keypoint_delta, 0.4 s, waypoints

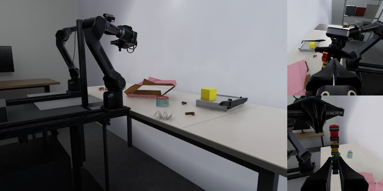R -147 -89 1304, -43 8 90, 90 3 42, 14. L -184 -165 1316, 63 36 -69, -74 -1 -68, 0. Camera 271, 0 18 98, 100 1 0

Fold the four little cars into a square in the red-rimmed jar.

R501500500511501506487500495 L527502488506496504506496504
